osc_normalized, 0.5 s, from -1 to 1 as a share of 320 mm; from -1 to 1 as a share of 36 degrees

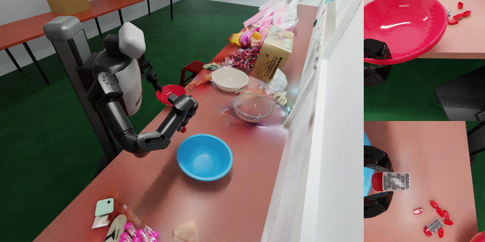R 337 -71 159, -19 19 -96, 59 81 4, 38. L 137 413 83, 47 -23 -85, -77 38 -52, 7. Camera 386 -888 1030, -4 71 -70, 100 5 0

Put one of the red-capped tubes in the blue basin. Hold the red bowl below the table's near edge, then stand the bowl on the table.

[0.225, -0.349, -0.009, -0.003, -0.003, 0.000, 0.44, -0.428, -0.068, -0.007, 0.014, -0.015, -0.020, 1.00]
